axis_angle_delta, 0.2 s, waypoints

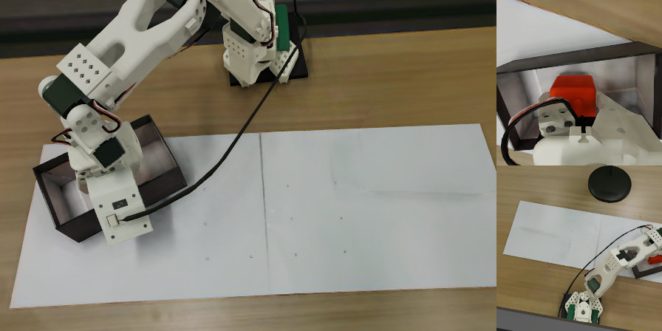R 161 -202 31, 2 -5 -100, -24 97 -5, 46. Camera 347 -49 435, -41 2 -91, 12 99 -3

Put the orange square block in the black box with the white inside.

position: 0.0 0.3 0.3; rotation: 0.77 0.63 -0.01 1.2; gripper: 2.5
